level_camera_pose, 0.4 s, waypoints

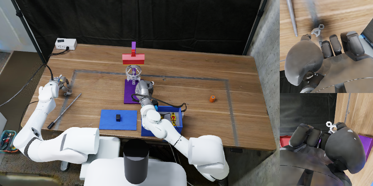R 69 1119 869, 44 54 72, 60 42 -68, 25, tips 11 -142 238, 15 -180 241, 17 -136 140, 37 -141 133, 51 -143 120. L -435 1252 945, 18 98 10, -50 0 87, 37, tips -39 140 238, -37 186 239, -8 145 143, 13 145 141, 30 153 122. Camera 1292, 1 81 59, 100 -1 0
R517780467544554572560542432025t500500500i500500500m500500500r500500500l500500500 L391813486518598510450500587037t500500500i500500500m500500500r500500500l500500500

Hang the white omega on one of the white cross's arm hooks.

R506780462523538590589528465000 L391812487518598511450499587040
